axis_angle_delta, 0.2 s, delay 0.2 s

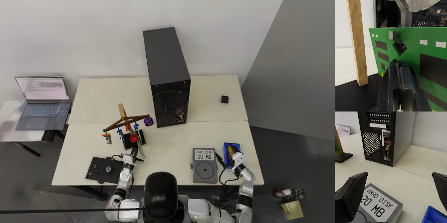R 280 -296 186, 85 52 -8, 52 -85 4, 81. L 348 161 99, 94 -29 19, -29 -96 1, 0. Camera -83 -37 1147, 53 2 -85, -1 -100 -3

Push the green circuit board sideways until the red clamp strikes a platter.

right position: 0.0 0.0 0.0; rotation: -0.36 0.86 -0.37 0.1; gripper: 8.1
left position: 0.3 -1.9 0.0; rotation: 0.27 -0.20 -0.94 0.6
